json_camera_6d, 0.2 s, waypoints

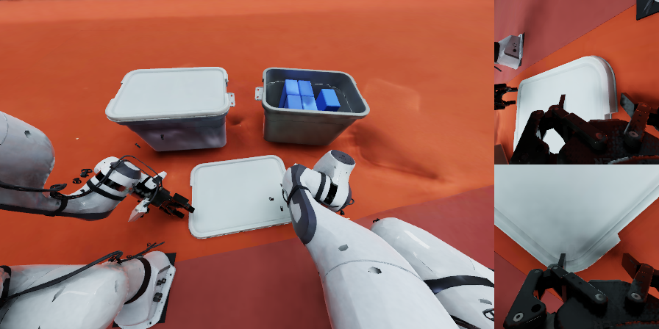R 233 184 673, -12 60 79, 61 -59 53, 88. L -253 215 609, 68 63 37, -71 46 53, 88. Camera 694, 2 -50 -86
{"right": {"position": [0.233, 0.184, 0.673], "rotation": [-0.784, -0.545, 0.297, 0.609, -0.586, 0.534], "gripper": 0.088}, "left": {"position": [-0.253, 0.215, 0.609], "rotation": [-0.168, 0.622, -0.765, -0.711, 0.460, 0.531], "gripper": 0.088}}

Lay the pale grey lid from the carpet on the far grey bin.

{"right": {"position": [0.227, 0.190, 0.681], "rotation": [-0.786, -0.543, 0.295, 0.607, -0.588, 0.535], "gripper": 0.088}, "left": {"position": [-0.247, 0.218, 0.617], "rotation": [-0.165, 0.628, -0.761, -0.710, 0.460, 0.533], "gripper": 0.088}}
